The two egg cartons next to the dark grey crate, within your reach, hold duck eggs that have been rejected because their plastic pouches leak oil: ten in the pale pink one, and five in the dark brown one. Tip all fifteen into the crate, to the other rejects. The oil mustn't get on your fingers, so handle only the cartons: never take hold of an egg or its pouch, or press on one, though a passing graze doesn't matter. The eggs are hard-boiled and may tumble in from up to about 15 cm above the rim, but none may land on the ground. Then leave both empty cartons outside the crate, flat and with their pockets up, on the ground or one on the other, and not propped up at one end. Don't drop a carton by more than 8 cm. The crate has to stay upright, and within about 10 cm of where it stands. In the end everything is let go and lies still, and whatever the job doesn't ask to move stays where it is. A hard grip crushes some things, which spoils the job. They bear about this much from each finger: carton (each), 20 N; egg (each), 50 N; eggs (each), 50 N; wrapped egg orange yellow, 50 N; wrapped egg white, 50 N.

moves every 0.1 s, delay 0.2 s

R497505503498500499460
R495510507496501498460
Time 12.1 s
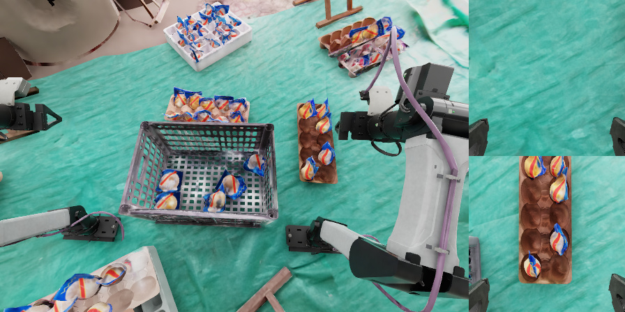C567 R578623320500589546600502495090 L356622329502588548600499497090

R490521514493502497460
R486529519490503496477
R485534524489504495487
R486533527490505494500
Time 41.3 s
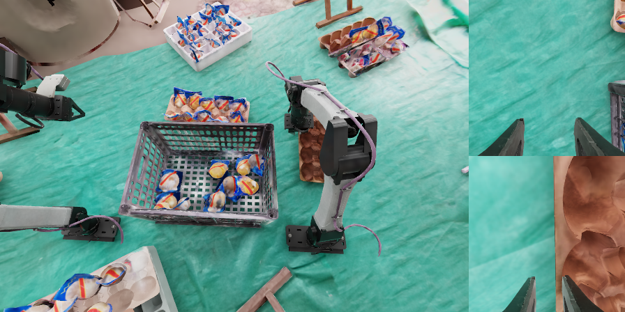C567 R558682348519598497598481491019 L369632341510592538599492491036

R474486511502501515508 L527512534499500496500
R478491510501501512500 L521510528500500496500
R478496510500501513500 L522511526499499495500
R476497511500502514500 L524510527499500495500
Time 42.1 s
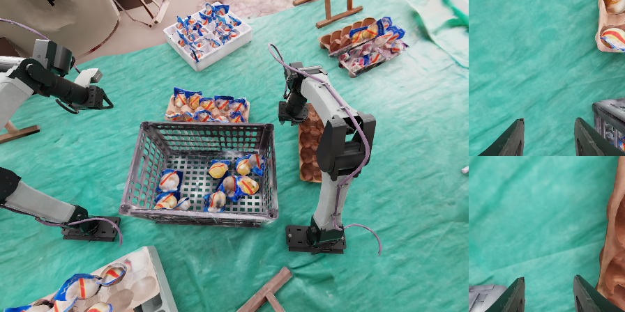C567 R546675355497600501599503490036 L383643356516594530599487491036

R474493516501501517500 L531514531498501494500
R479494512501501513500 L525513524498501495500
R478494512501501514500 L525514523497501495500
R477493513501502515500 L526514524496501494500
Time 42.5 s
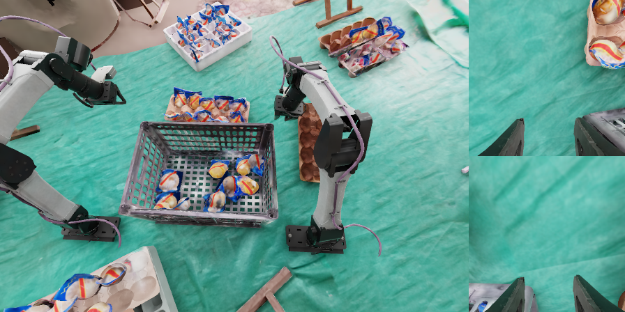C567 R539673361483598503598518489036 L391649365520594526598482490036

R473491518502502517500 L530516529496501494500
R478493514501502514500 L525516518495501495500
R477493514501501515500 L525519514493501495500
R477492515502501516500 L524517514493501495500
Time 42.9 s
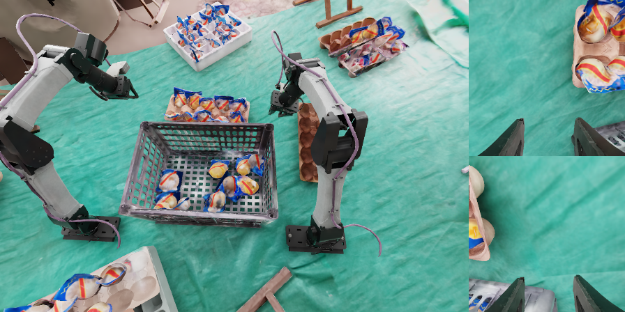C567 R533671365470595505595530489036 L398654375525594525597478488036

R476491516502501516500 L525517518494501495500
R477493515502502515500 L522521512493501496500
R479494515502502513500 L518521505493501497500
R482495513502501511500 L514518502494501498500
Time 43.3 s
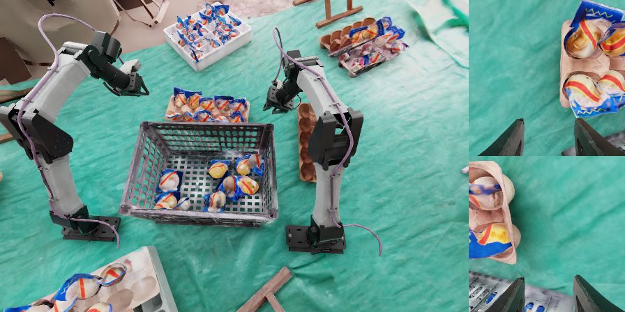C567 R527670368459591505590541488036 L405659382529593522596473488036

R484496513503501510500 L512514501495501498500
R486496511503501508500 L510511501496500498500
R487497510503501507500 L509511500496500498500
R488499509503500506500 L508512499496500499500
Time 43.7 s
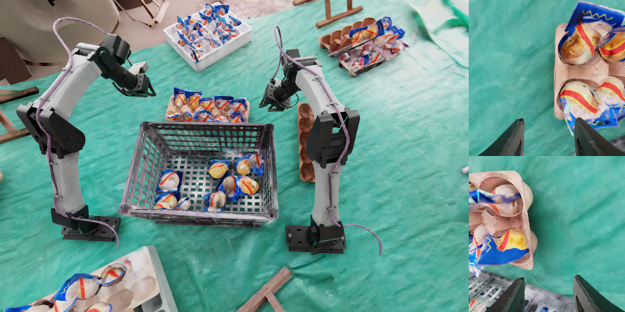C567 R523670371452587506586549486036 L409663384530594519595472488036

R488501509503500506500 L508513500496500499500
R487502509502500506500 L508514499496500499500
R487502508502500505500 L507513499497500499500
R489501506502500504500 L506510498497500499500
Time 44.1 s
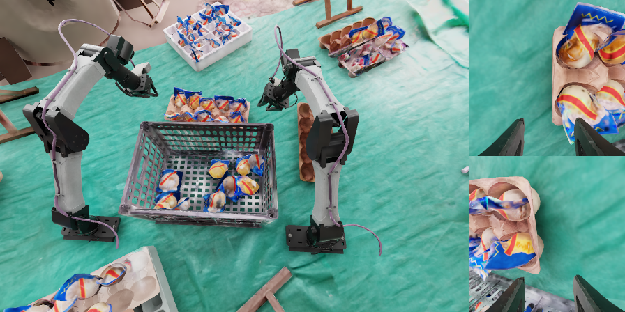C567 R522670373449586508585552486036 L410666385531594518595471488036

R490498506503499504500 L505508498
R491496505503499504500 L504508498
R491496504502499503500 L504508498
R492497504502499503500 L504508498
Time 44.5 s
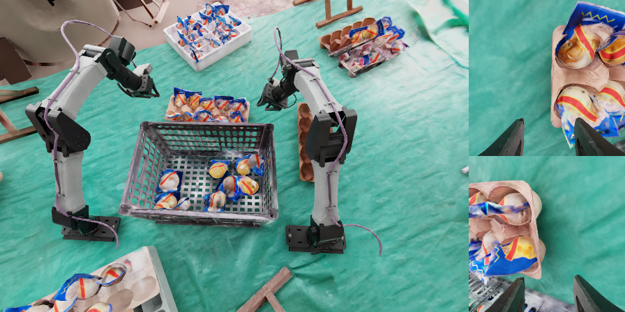C567 R521671374448585508584553485036 L411666385531594517595471488036

R493497503502499503500 L504508498
R495498503 L504507498
R497499502 L503505499
L501502500
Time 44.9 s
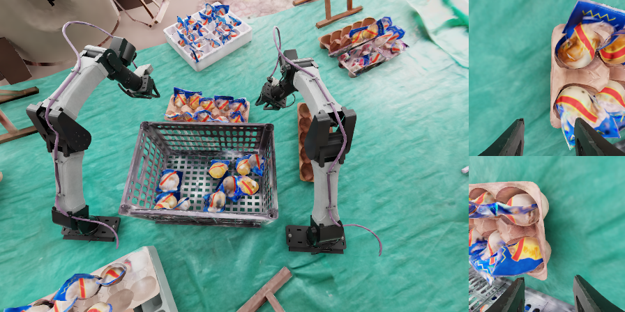C567 R519671374446584509583555487036 L411668385531594516595470489036

hold
L500497500
L500497500
L499497500
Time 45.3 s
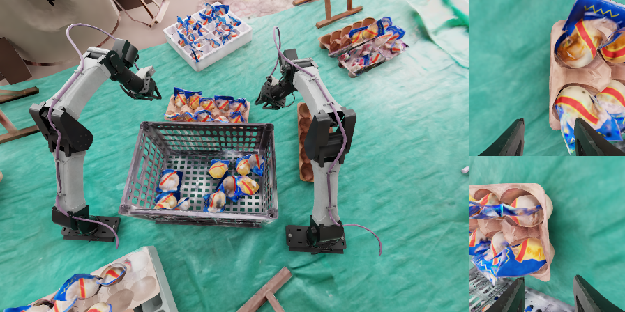C567 R519670375445583509582556487036 L412669385531594515595470489036

L500497500
L499498500
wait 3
R496504499500501496487 L500505499499501496486
R492508498500501493487 L502511500497501492486
R487515497500501489493 L504519500496502487493
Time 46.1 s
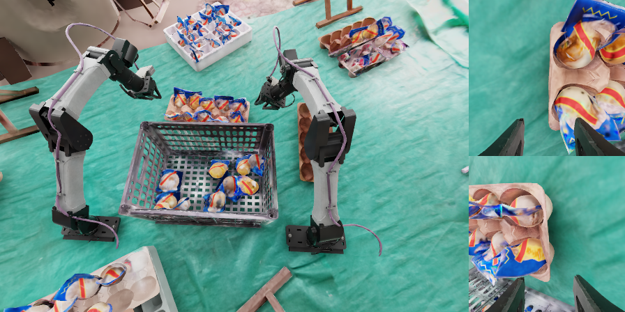C567 R519671375445583509582556487033 L412669385532594515595470489033

R484520496500502485500 L505521502496502482500
R487523497500503484500 L503525504496502481500
R490523498500504483500 L505522505497503481500
R496524502501504487500 L511521507500503485500
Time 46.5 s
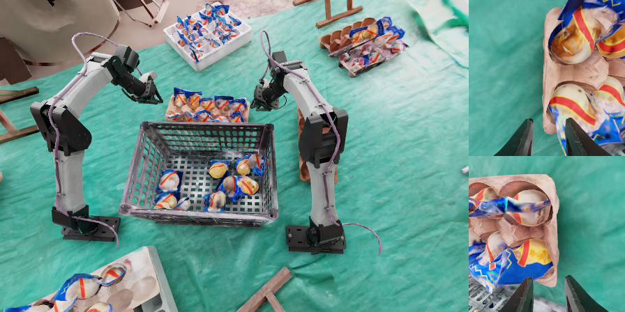C567 R512674373452587508587549488023 L414675383542590508591458491023

R500524506501504491500 L515524504500503490500
R503522507502503494500 L516525502500503494500
R504520506501503495500 L513522503500502496500
R503519504501502496500 L512519502500501497500
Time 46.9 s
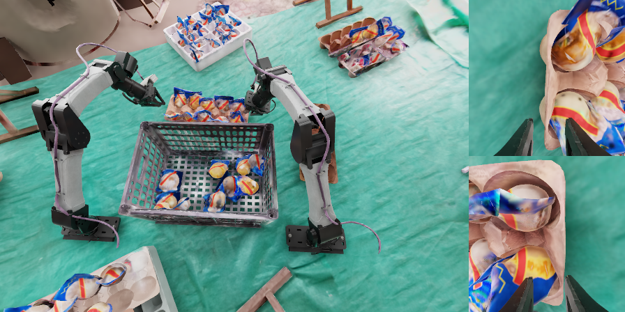C567 R507680372461592509591540488023 L415680384553584507585447492023

R502518502500502497500 L511517501
R501517500499501497500 L509517500
R502517499499501497500 L508517500
R503515499499501497500 L506516499
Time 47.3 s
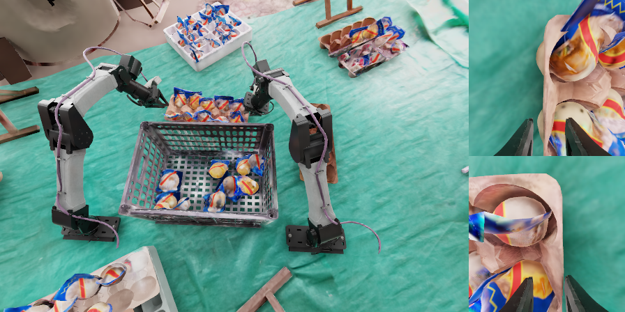C567 R507683374462592510591539487023 L418683385555583507583446490023

R503513499500501497500 L506516498
R503513499499501497500 L506516498
R504513498499501497500 L505515498
R504511498499501497500 L504514498
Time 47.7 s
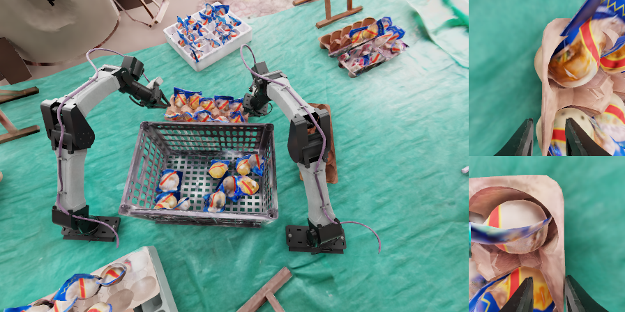C567 R506686374462592510591539487023 L419685386555583508583445490023

R505508499499501497500 L503513497
R505508498499501497500 L502512497
R505508498499501497500 L502511497
R505507498499501497500 L502511497
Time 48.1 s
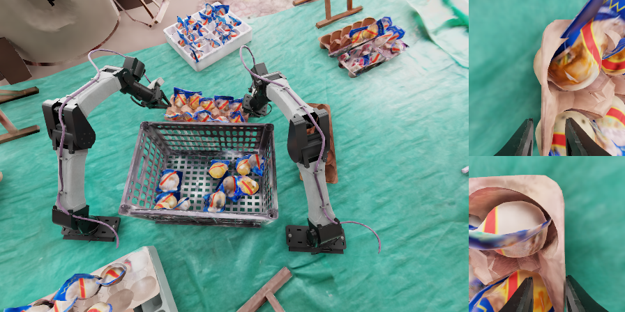C567 R506687374462592510591539487023 L419686386555583508583445490023

R504507498499501497500 L502509498
R503505498 L502506498
R502503498 L502503499
R501502499
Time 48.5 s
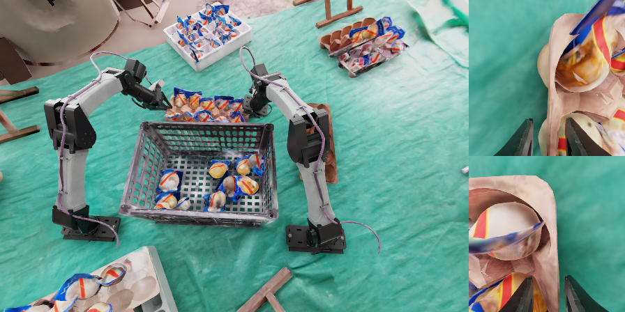C567 R506688374464593510592538487023 L420688386556583506583445491023

hold
hold
hold
hold
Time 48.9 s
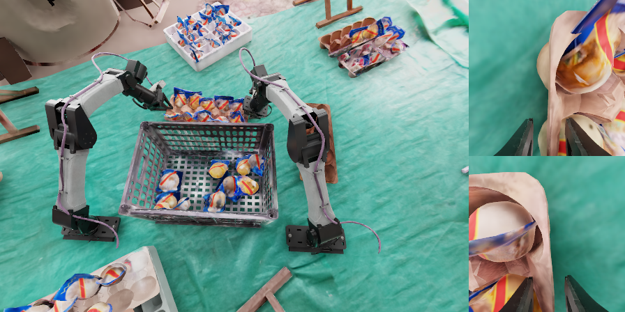C567 R507689374465593510592536486023 L420689385556583506583445491023

R500499500500500501484 L499499500500500500485
R500499500500500501484 L499499500500500500485
R500499500500500501494 L499499500500500500492
hold
hold
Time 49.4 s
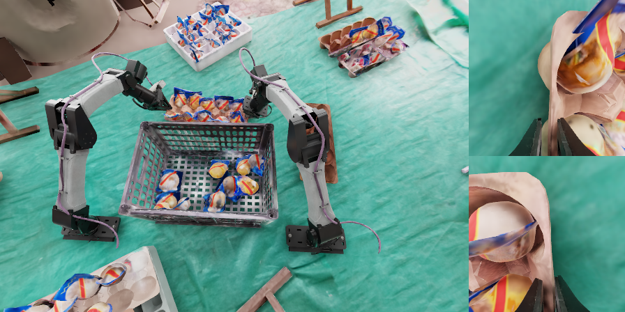C567 R507689374465593510592536486008 L420689385556583506583445491011

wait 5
R498493499 L502493499
R497488499501500500500 L503487498501500500500
R497475498503500500500 L502474497502500500500
R497462497504500500500 L502462496504500500500
R498457496504500500500 L502456496504500499500
R498452496505500500500 L502451495505500499500
R497452499506500500500 L502452499506500498500
R497454503507501501500 L502454504508500498500
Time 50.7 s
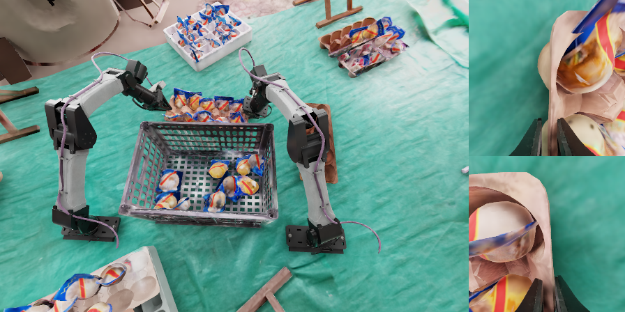C567 R507689372466594508593535486008 L420688384555583504583446491010

R498454507508501501500 L503457507509500497500
R498454509509501502500 L504457509510500497500
R498455510510501502500 L503457510510500497500
R498456510510501502500 L503457510510500497500
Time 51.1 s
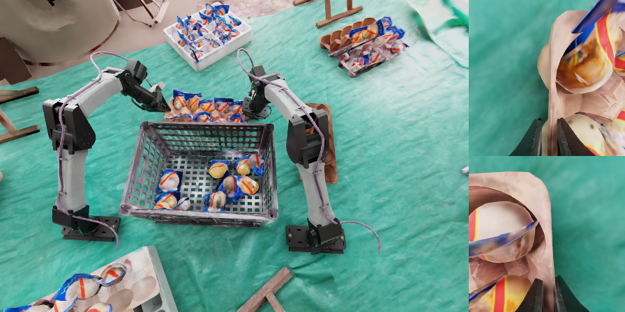C567 R507688370467594505593534485008 L420687382554584502584446493010

R497458510509501502500 L503460510510500497500
R497466509508501502500 L503467509508500497500
R497479507505501503500 L503479507506500498500
R496494503502500503500 L502494504
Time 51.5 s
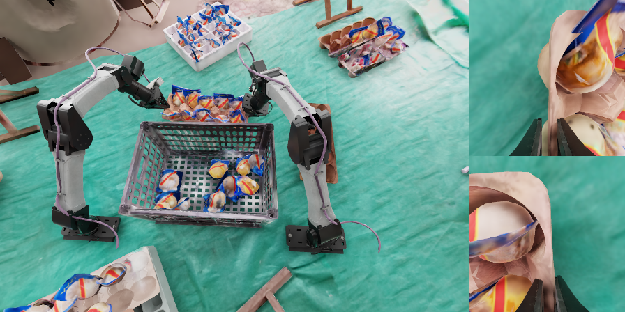C567 R507680371468594510593534487008 L420680383555583506583446490010

R496504501 L502504501
R496507501 L501506501
R496507501 L502506501
R496506501 L502506500
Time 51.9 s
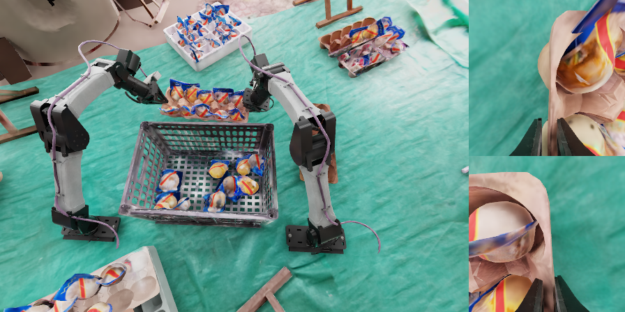C567 R507675372467593514593534488008 L420675384555583510583446488010

R496506501 L502505500
R496506501 L501505500
R496506500 L501505500
R496506499 L501506499
R497507498 L501506499
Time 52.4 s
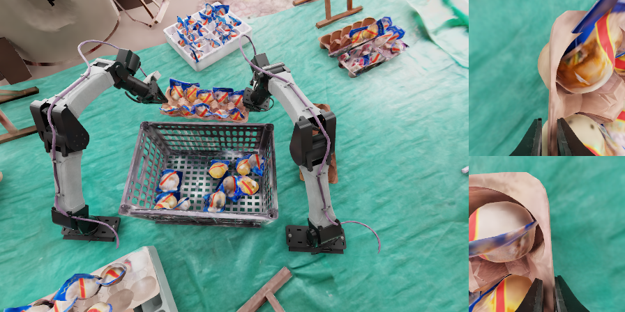C567 R507675373467593515593535488008 L420675385556582511583446487010

R497507498 L501506498
R498506498 L502504498
R498505498 L502504498
R498505499 L502503499
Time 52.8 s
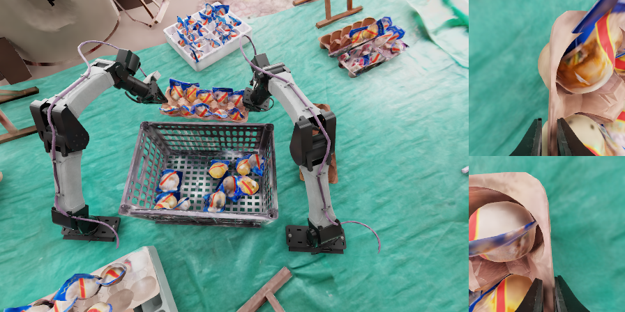C567 R507675373466593515592536488008 L420675385556582511583446488010

R499504499 L502503499
R499503499 L503502499
R499502499 L503501499
L503499499
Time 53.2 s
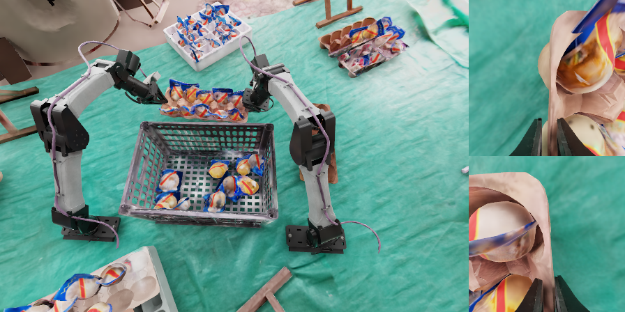C567 R507676373465593514592536488008 L420676385555583510583446488010

L503498499
L503498499
R500491498502500499500 L503490497502500499500
R501483496504500499500 L504482495504500498500
R503466493508499498500 L505465490508499498500
R504446492513499498500 L506443487513499498500
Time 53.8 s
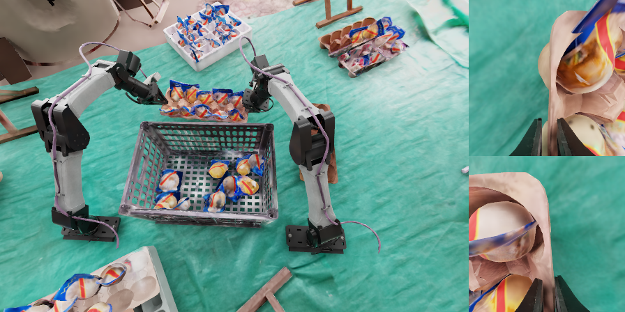C567 R507677373465593514592536488008 L420677385555583510583446488010

R506418493521498498500 L507414488520499497500
R505423499521499498500 L507420497521500497500
R506418499524498497500 L508416496523499496500
R507422496523498497500 L508422491522499497500
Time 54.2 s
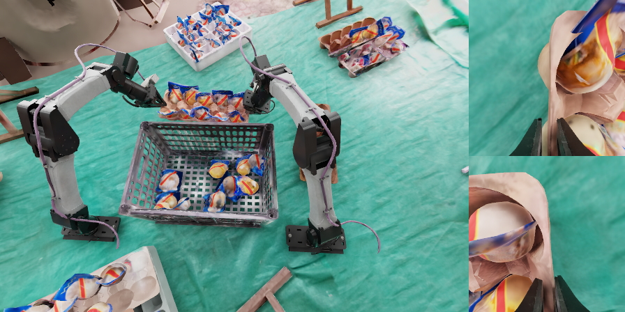C567 R507670369466593516593536490008 L420670378555582513583446488010

R507422489522498496500 L508420482521499497500
R508415485523498496500 L509412479522499497500
R506431489520499496500 L508429486519499497500
R507430487520499496500 L509429483519500497500
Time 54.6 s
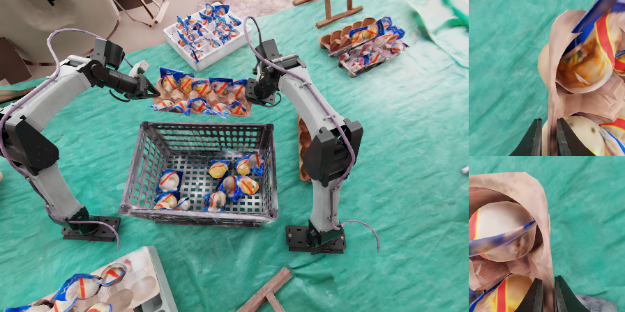C567 R509650366465589530593537497009 L421650375556578527583447481010

R507434478519499495500 L508434474518499498500
R507431469519499495500 L508431463518499498500
R507434462520499496500 L508433457519499498500
R506440461520498497500 L507440458519500497500
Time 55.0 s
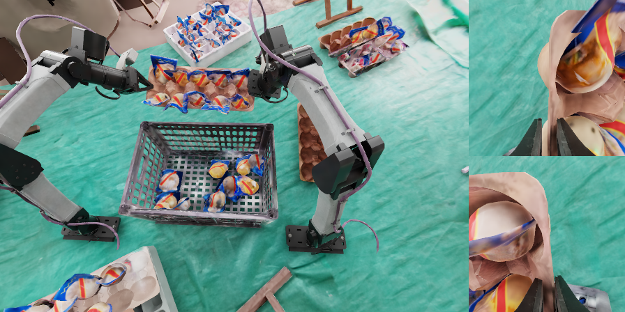C567 R510634361467585540594535502009 L423634368557574537582449476010

R504452463518498498500 L506453460517500498500
R503466479515500498500 L505467475514499498500
R503474481515500498500 L505473476514499498500
R503476478516501498500 L505476473515499498500
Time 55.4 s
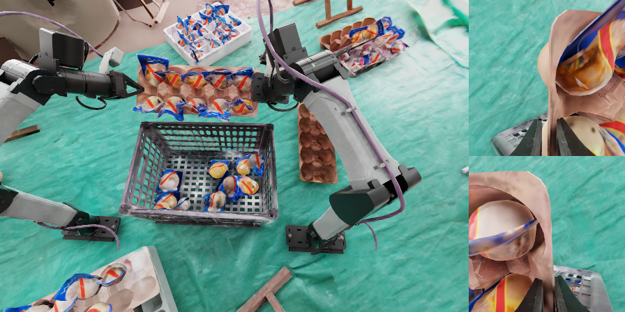C567 R511621348467582547594534508008 L424621354557569544582451471010

R503475471518501498500 L505475466517499498500
R502469481519501500500 L504470476518499498500
R502468484522501501500 L504468478521498496500
R502472484524501502500 L504473479522497496500
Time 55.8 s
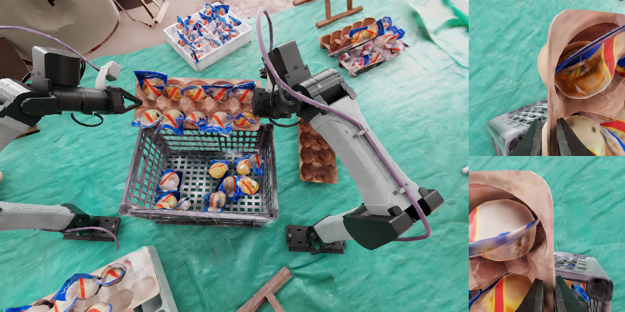C567 R512620334469582548595530510008 L425620340556569545583452470010

R502479478524500501500 L504479471522497496500
R502476486522501501500 L503476481521497496500
R502473489527501502500 L503473484526496495500
R502475490531501502500 L503475484530496495500
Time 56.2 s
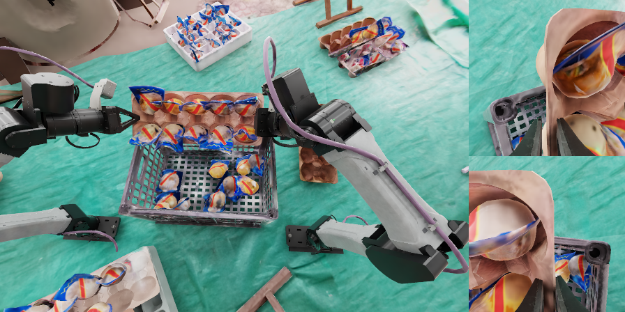C567 R513620324468579553595529514008 L426620329556566550583455466010

R502479489531501502500 L503478482530496495500
R502475493535502502500 L503475487533496494500
R502471501539503503500 L503472495537496493500
R502470508542504503500 L503471501540496493500
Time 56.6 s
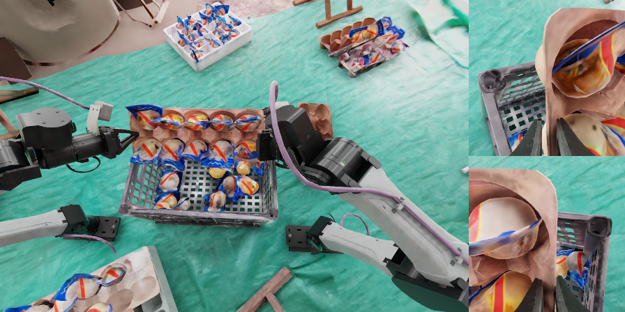C567 R513622312466570563594525523009 L426622316556557560583461459010

R501466513543504503500 L502468506542496493500
R501460518544504504500 L502462511543496493500
R501457519545504504500 L502459511543497493500
R501454518544503504500 L502457510542497493500
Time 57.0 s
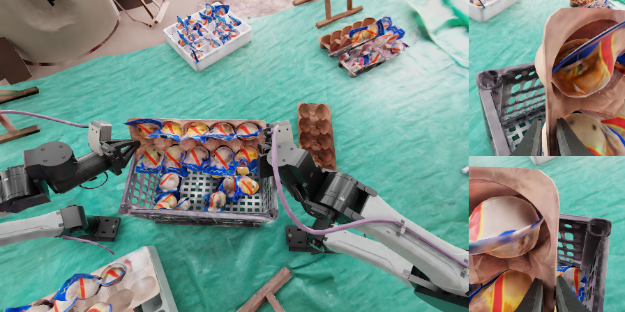C567 R514626309465552578594517531009 L426626312556540572583472451010

R500452515543503504500 L502456507542498492500
R500449510542502504500 L502454502541499492500
R499447505542501505500 L501453498540499492500
R499442496541500505500 L501448490539500492500
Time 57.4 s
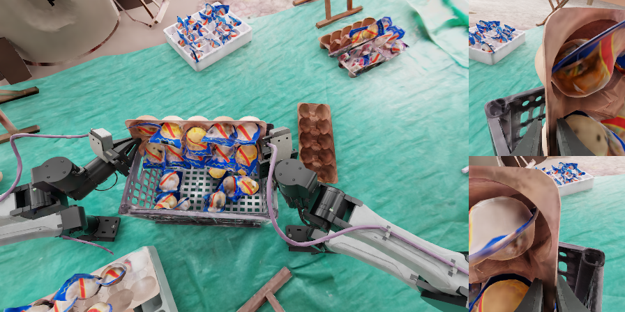C567 R514625312465531589594507534009 L427625315556519581583486446010

R499439489540500505500 L502446484539501492500
R499440483538499505500 L502448480537502493500
R498452480535499502500 L502456478534503495500
R499466482529500499500 L502468479528502498500
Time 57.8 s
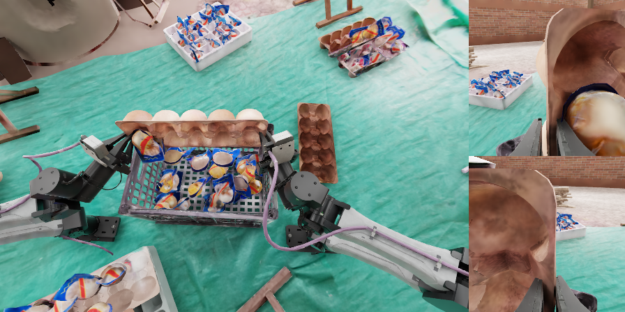C567 R514614313465494594594496535008 L426615314554485583584502445010

R499476484524500498500 L501477481524502500500
R498484487518499496500 L502486484518502501500
R497492489513499496500 L503492487514502502500
R497499493508500496500 L503499491509502502500
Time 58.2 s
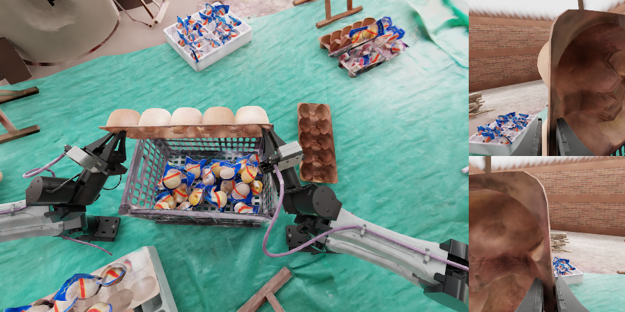C567 R514601309465466587594489533008 L426604310553461575584514447010

R497506496503501496500 L503505495504502503500
R497510499500501495500 L504509497501502503500
R498513501498501495500 L504512499499502503500
R498515502497501495500 L504513499498501504500
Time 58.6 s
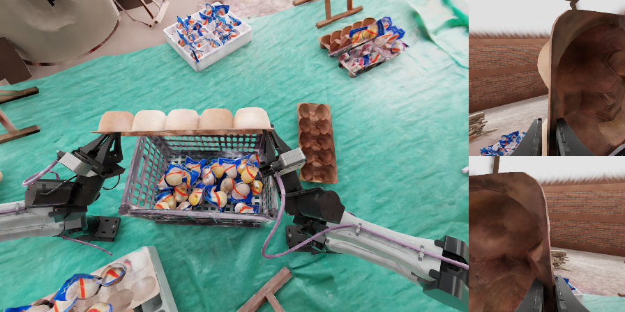C567 R514596306465456583593486533008 L426600307553453570584519449010

R497517503496501495500 L505514500498501504500
R497516503496501495500 L505513500498501504500
R497514503497501495500 L505511500498501503500
R498512503497501496500 L505509500498501503500
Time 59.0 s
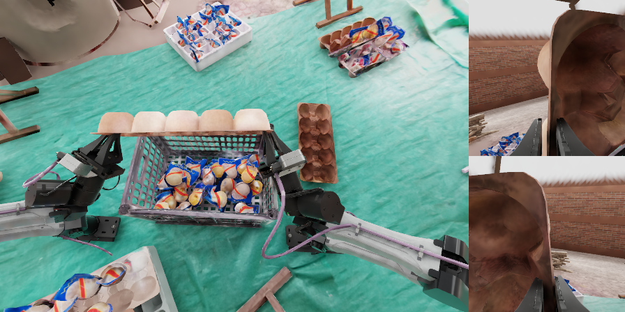C567 R513597305464456582593485533008 L426600307554452570584519449010

R498510503497501496500 L505507501499501503500
R498507503498501497500 L504506501499501503500
R498506503498501497500 L504505500
R498506503498501498500 L504505500
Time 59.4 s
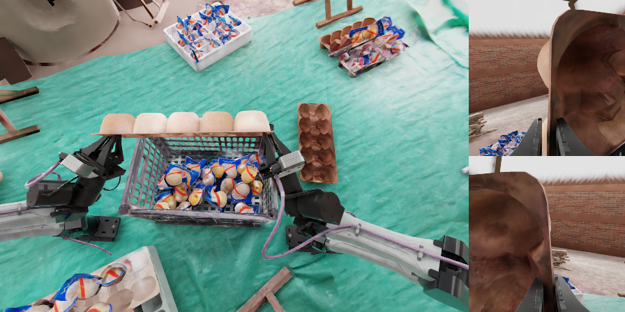C567 R514598305464457582593484533008 L426601307554453570583519448010

R498505503498501498500 L504505500
R498506506496501498500 L503504504497501503500
R498506510494501498500 L503504508495501503500
R498505517490501498500 L502503516491501503500
R498502523487501499500 L502500523488501503500
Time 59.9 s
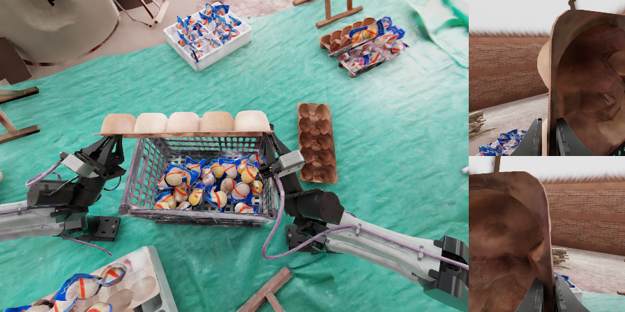C567 R514599306464458583593485533008 L426602307554454570583519448010

R498498530482502501500 L502496532483502503500
R498498534479501502500 L502496537480503503500
R497500539476501502500 L501498542476503503500
R497504540474500502500 L500502543474503503500
